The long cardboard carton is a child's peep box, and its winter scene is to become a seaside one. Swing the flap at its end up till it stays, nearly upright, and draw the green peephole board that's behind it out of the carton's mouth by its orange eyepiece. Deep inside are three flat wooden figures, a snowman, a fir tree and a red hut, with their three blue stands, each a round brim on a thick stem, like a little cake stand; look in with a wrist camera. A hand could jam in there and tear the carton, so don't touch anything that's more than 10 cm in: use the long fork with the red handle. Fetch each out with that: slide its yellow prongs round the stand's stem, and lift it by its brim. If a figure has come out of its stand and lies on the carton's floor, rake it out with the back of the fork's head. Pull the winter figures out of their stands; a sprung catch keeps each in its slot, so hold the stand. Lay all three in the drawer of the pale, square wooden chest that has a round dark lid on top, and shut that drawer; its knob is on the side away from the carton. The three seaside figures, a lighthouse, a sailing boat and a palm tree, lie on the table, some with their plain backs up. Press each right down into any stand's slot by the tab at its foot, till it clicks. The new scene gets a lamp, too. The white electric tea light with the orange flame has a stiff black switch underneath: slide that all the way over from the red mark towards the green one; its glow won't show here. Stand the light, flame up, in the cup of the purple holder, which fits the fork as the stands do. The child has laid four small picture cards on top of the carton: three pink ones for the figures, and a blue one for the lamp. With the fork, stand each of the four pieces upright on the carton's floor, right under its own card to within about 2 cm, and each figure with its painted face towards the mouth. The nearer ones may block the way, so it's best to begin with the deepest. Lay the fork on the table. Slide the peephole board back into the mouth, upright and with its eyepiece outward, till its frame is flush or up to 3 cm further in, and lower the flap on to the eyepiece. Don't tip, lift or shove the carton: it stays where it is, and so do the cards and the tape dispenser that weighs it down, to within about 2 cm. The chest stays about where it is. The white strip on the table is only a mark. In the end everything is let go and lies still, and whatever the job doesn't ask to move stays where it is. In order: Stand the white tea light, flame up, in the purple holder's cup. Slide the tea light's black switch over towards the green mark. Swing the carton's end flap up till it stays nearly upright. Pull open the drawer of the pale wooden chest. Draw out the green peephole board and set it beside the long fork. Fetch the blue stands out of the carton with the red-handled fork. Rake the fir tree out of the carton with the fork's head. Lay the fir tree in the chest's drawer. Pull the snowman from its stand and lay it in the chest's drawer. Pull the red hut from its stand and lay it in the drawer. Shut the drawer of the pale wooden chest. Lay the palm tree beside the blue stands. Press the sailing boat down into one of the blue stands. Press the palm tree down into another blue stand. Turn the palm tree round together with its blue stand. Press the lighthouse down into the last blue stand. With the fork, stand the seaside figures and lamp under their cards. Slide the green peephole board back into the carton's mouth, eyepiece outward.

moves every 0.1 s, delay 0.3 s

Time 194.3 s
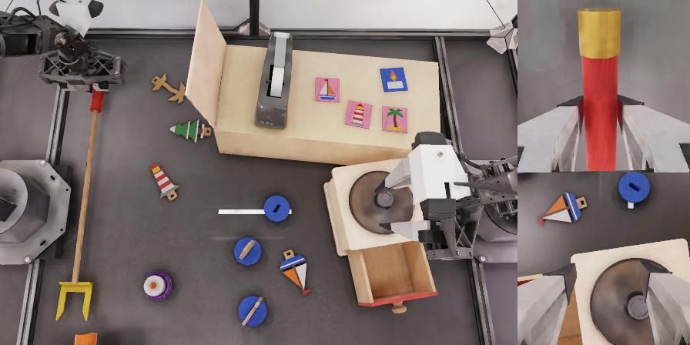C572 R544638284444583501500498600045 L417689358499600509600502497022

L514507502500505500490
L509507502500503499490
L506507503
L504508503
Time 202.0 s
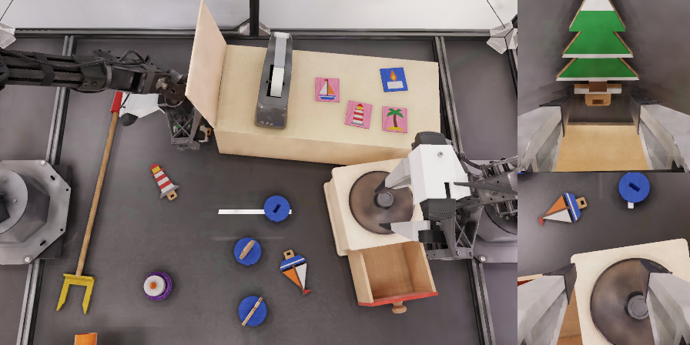C572 R544638284444583501500498600045 L473699338529596497508500600043

L497503498500501501484
L497503497500501501484
L496503498499501501484
L497503498
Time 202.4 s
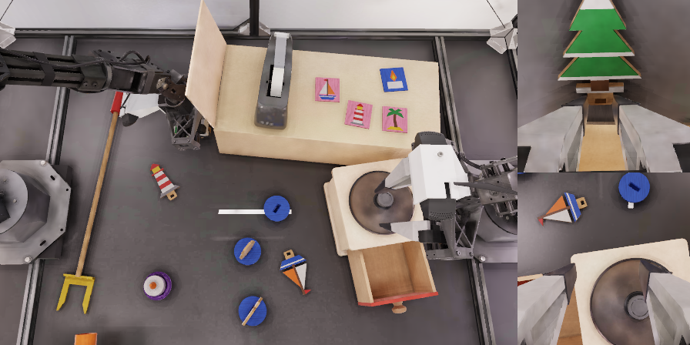C572 R544638284444583501500498600045 L474699338530595497507501600017

L496503498
L496503498
L496503498
L496503498
L496503497
L496503498
L497503498
L496503498
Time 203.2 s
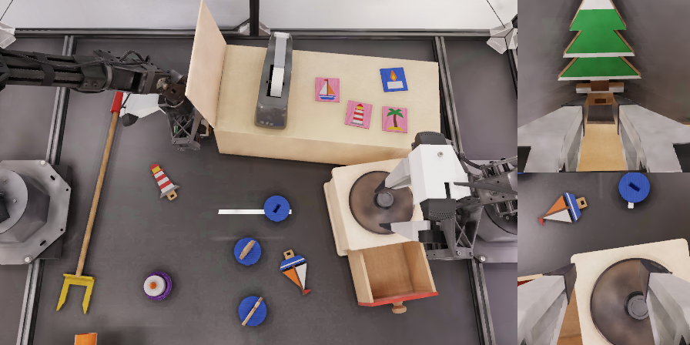C572 R544638284444583501500498600045 L474699338530595497508501600017

L497503499
L497502498
L497503498
L497503499
L496503498
L497503498
L497503498
L496503498
L497502498
L497503498
L496503498
L497503498
L496503498
L497503498
L497503498
L497503498
L494486489501500500490
L490469480502500499490
L492470468502502498490
L495482461501503497490
L496495457501504498490
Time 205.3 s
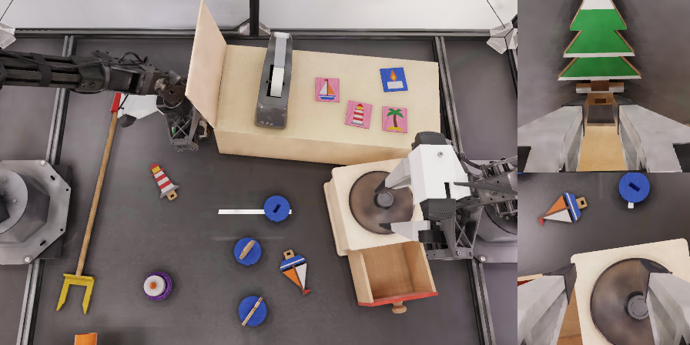C572 R544638284444583501500498600045 L472697336529596497507501600017

L497497469501503498490
L500497469500503498490
L502497466499503498490
L504497459499505498490
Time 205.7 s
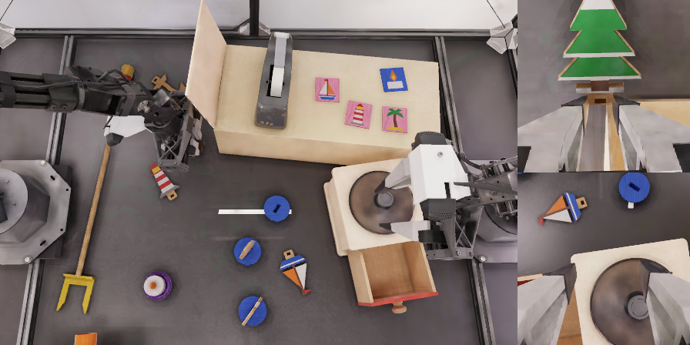C572 R544638284444583501500498600045 L471692323531595497511500599017

L504497468500504498490
L511498473500504498490
L519498473500505498490
L526498469500507499490
